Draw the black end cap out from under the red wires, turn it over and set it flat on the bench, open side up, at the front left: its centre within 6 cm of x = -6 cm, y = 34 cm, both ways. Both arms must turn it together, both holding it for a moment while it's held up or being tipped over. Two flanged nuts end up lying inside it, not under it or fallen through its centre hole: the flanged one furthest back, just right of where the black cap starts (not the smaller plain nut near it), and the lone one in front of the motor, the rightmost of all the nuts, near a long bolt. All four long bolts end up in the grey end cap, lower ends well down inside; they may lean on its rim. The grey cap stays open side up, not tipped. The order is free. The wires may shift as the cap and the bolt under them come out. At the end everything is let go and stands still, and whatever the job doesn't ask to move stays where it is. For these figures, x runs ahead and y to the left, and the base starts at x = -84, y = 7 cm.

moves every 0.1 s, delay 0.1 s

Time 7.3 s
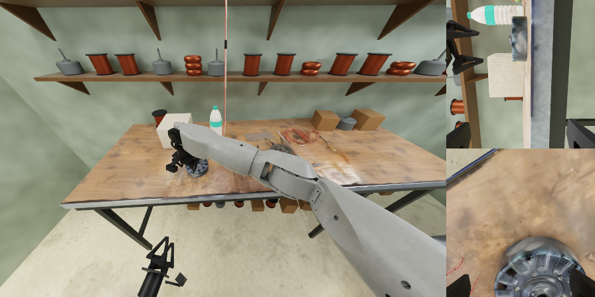C541 R457631364500600501409500542073e550586309 L449654292517501599499600499071e382601163 E500540

B520496500
B520496500
B520496500
B519495500
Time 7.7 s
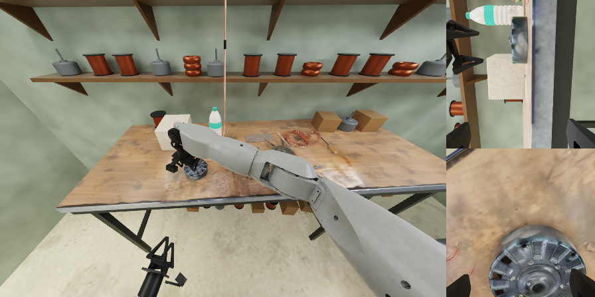C540 R456630364500600501409500542073e550584310 L448653292517501599499600499071e381600164 E500540

B519495500
B519495500
B520496500
B520496500
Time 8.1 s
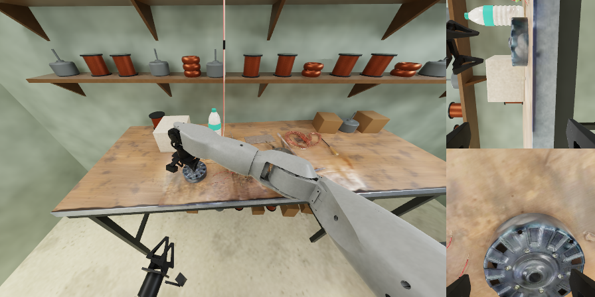C540 R455632367500600501409500542073e549587313 L448655295517501599499600499071e381602166 E500540

B520496500
B520496500
B520496500
B520496500
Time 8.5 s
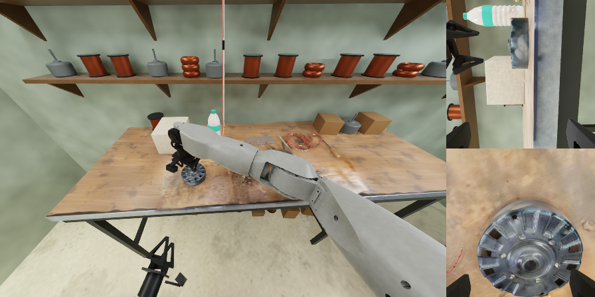C540 R454630365500600501409500542073e548584310 L447653293517501599499600499071e380599164 E500540

B519495500
B519495500
B519495500
B520496500
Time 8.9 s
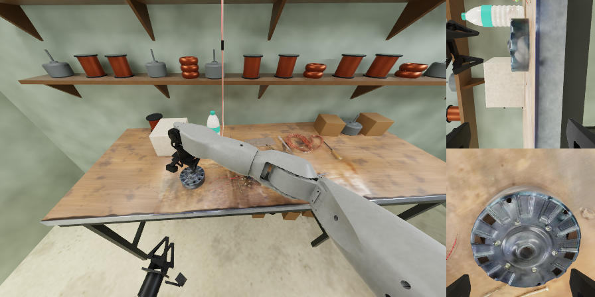C540 R456629365500600501410500543073e549584309 L447652294518501598499600499071e379599166 E500540

B520496500
B520496500
B515496500
B510497500
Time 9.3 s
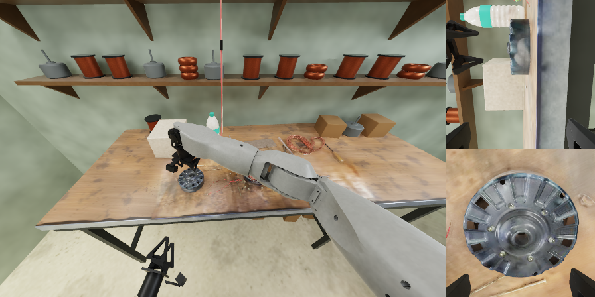C538 R456627365500600501409500541073e550582311 L449651294516501599499600499071e383597164 E500540

B505498500
hold
hold
hold
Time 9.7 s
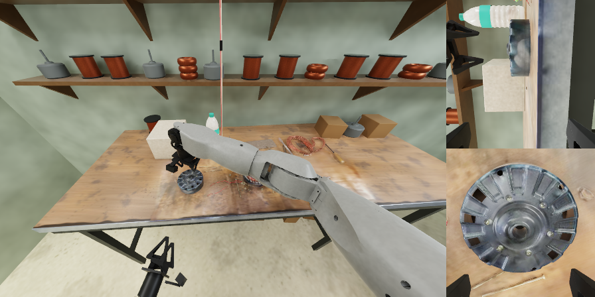C540 R456630364500600501409500542073e549584309 L448653292517501599499600499071e381600163 E500540

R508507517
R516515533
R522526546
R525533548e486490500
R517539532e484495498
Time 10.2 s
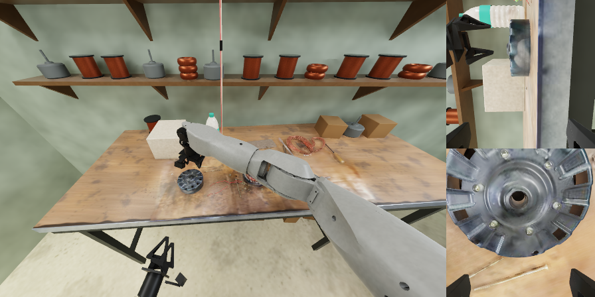C540 R462638376500600500409500541073e547584309 L448653292517501599499600499071e381600163 E500540

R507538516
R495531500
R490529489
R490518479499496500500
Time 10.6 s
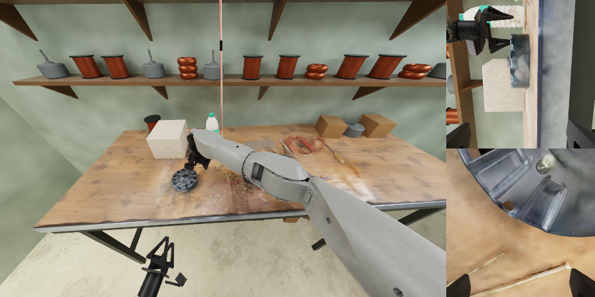C540 R466652383500600501410500543073e544585307 L448653292517501599499600499071e381600163 E500540

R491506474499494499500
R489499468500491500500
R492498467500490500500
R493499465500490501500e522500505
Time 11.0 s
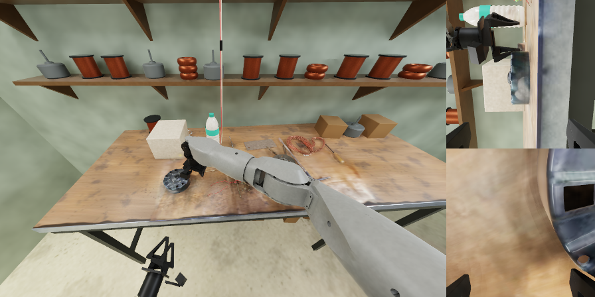C540 R461654372501600500406501534073e547589307 L448653292517501599499600499071e381600163 E500540

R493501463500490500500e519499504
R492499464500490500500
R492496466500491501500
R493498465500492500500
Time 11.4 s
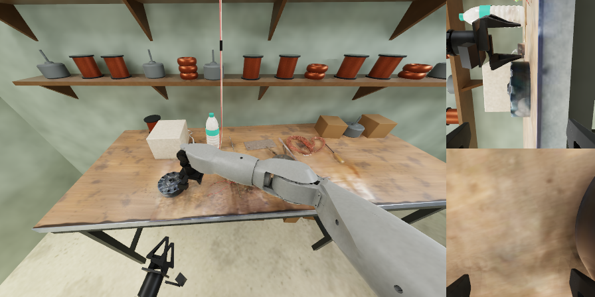C540 R460655360502600500403502523073e553589308 L448653292517501599499600499071e381600163 E500540

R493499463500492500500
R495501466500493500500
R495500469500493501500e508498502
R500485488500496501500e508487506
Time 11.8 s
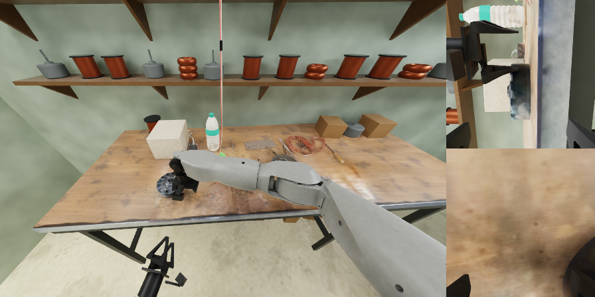C540 R456654344501600500401501511073e557590308 L448653292517501599499600499071e381600163 E500540

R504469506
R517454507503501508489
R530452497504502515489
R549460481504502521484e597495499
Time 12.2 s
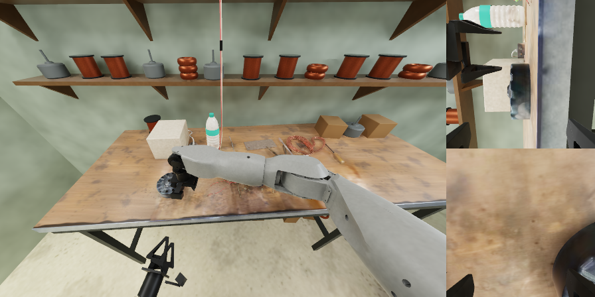C540 R456645343498600500400498508068e560586310 L448653292517501599499600499071e381600163 E500540

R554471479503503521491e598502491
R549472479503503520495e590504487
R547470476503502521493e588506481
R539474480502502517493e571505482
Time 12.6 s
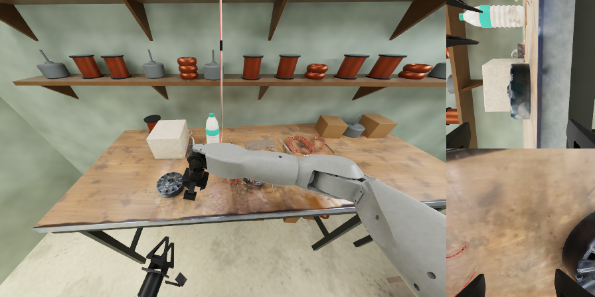C540 R468635338477597503403477509050e586586309 L448653292517501599499600499071e381600163 E500540

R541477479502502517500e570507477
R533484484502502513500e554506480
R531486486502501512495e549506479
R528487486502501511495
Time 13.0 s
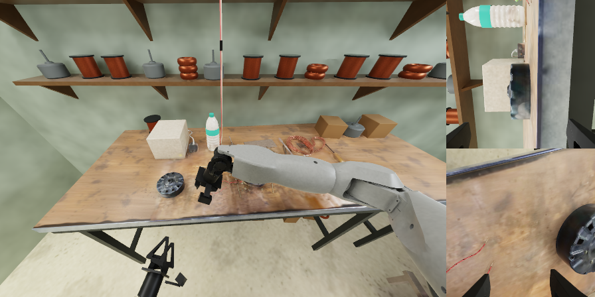C540 R479627331459591506409459510043e606588303 L448653292517501599499600499071e381600163 E500540

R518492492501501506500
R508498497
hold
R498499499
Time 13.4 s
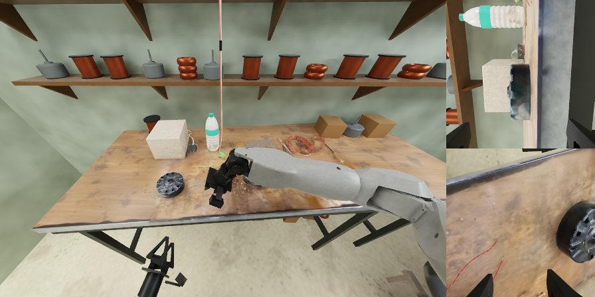C540 R485624328453588507413452510040e616589298 L448653292517501599499600499071e381600163 E500540

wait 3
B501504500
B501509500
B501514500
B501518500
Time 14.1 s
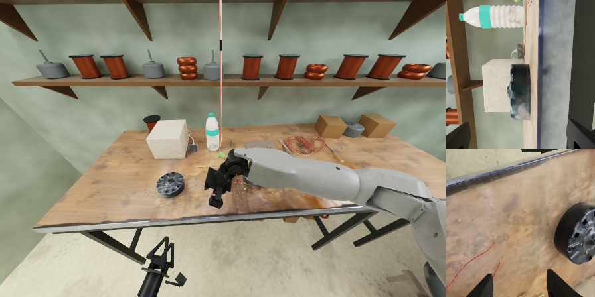C540 R485624328453588507413452510040e615589298 L447653292517501599499600499071e380600163 E500540

B501520500
B501520500
B501520500
B501520500
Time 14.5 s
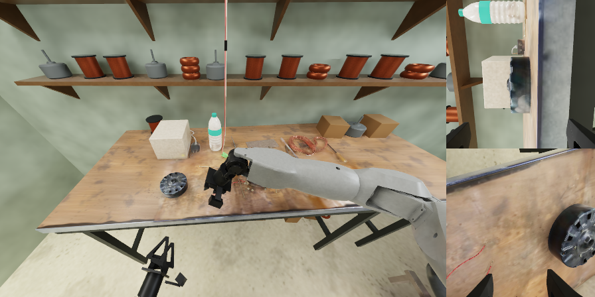C540 R485624329453588507413452510040e616588299 L448652293517501598499600499071e380599164 E500540

B501520500
B501520500
B501520500
B501520500
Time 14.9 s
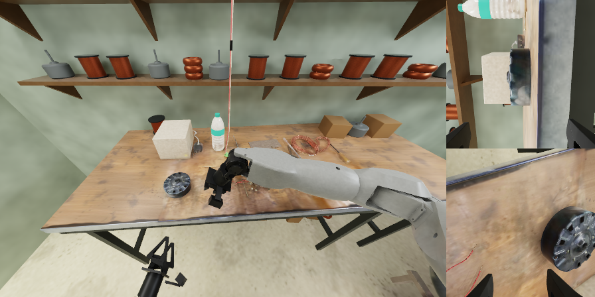C541 R484625327453588507413452510040e615590297 L447654291517501599499600499071e380601162 E500540

B501520500
B501520500
B501520500
B501520500
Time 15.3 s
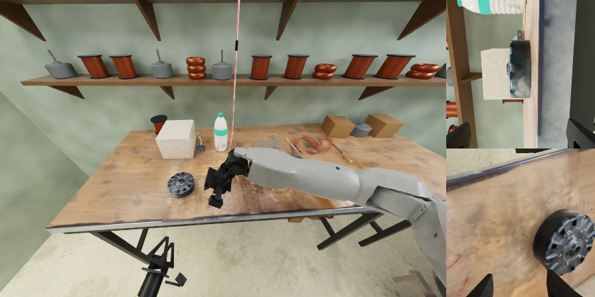C541 R484626326452588506413452509040e615591299 L448655289516501599499600499071e383602160 E500540

B501520500
B501520500
B501520500
B501520500
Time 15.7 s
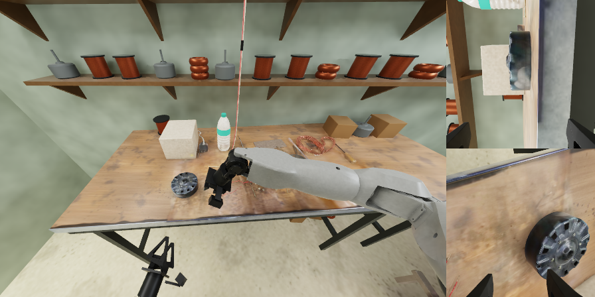C540 R487625331453588507413452510040e618589301 L450654295517501599499600499071e383600166 E500540

B501520500
B501515500
B501510500
B501505500
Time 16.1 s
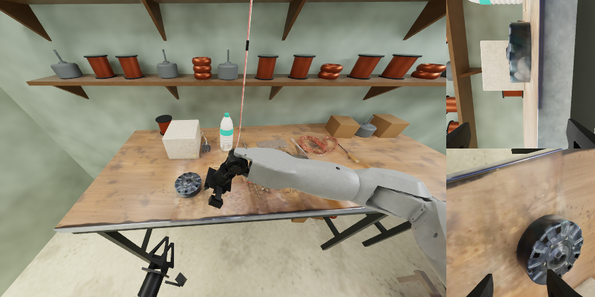C540 R483624329453588507413452510040e614588300 L446652293517501599499600499071e379599164 E500540

hold
hold
hold
R491503514499500496506
R483506528499499492506
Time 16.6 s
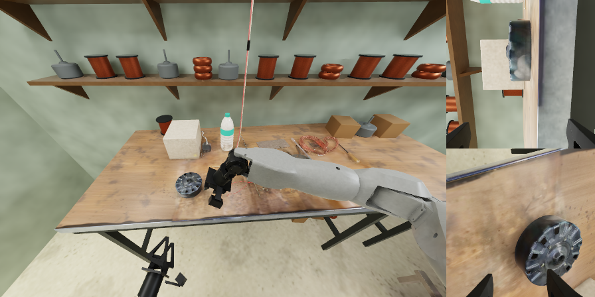C541 R486626328453588507412453510040e616589299 L450654291517501599499600499071e383600162 E500540

R473506540499499489512
R477500527500499493509
R476501528499498492505
R485502519499498494500
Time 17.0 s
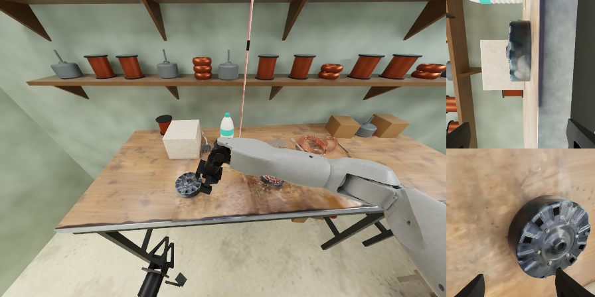C541 R478627340463593505408463510052e602586305 L449654291517501599499600499071e383600162 E500540

R483507532499500491509
R484503524500499493509
R476505536499499490505
R470510544499499489507
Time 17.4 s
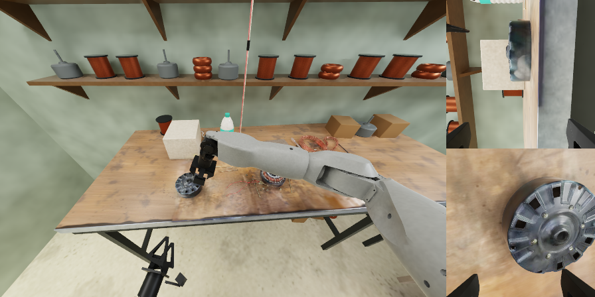C541 R474630350473596503404473510060e589584309 L449654291517501599499600499071e383600162 E500540

R465517555499499487507e417490508
R464524553499499490506e416494502
R466530552499499491500e415497496
R473531544500499494500e427499493
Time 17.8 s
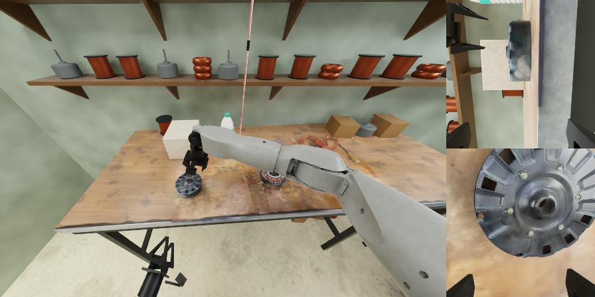C541 R465636365484599501402484509068e569581311 L449654291517501599499600499071e383600162 E500540

R478528536500499496500e438501491
R486517520e460500493
R492507505
R496501498
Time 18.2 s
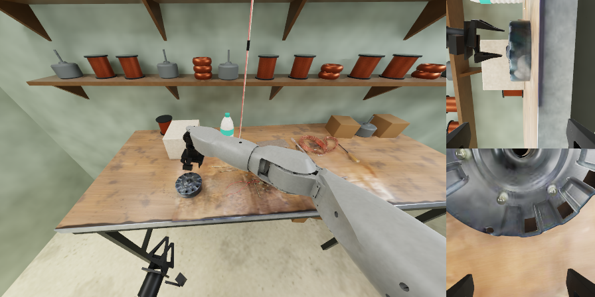C541 R458643377488599502401488508068e550581309 L449654291517501599499600499071e383600162 E500540

hold
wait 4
R501514503
R500528505
R501534500
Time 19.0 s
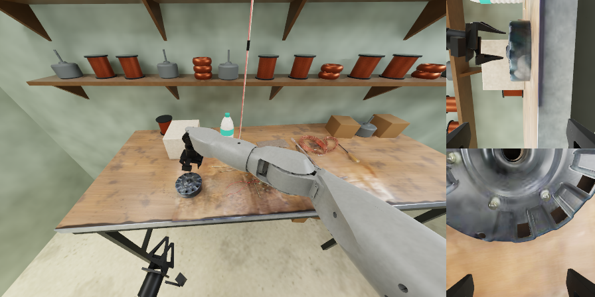C541 R458646378488599502401488508068e549582309 L449654291517501599499600499071e383600162 E500540

R498532490
R496516480499500499500
R495504474
R496498468500499497500
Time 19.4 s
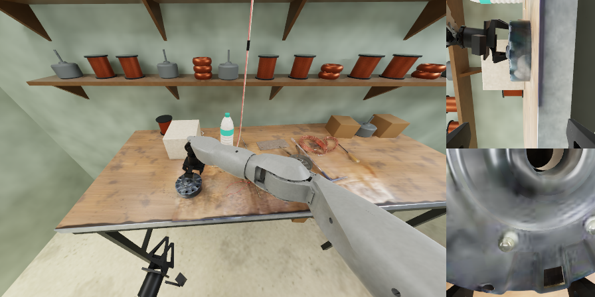C541 R459656374490599501401490509068e549587307 L449654291517501599499600499071e383600162 E500540

R498499465499500497500
R500500465499501496500
R499502463499500497500
R499502462499499497500
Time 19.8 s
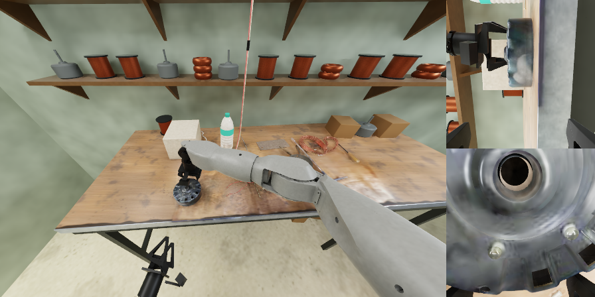C541 R457654362494600502401494510069e554588308 L449654291517501599499600499071e383600162 E500540

R499502461499499497500
R499503462499500497500
R499503462499500497500e507510497
R499503465
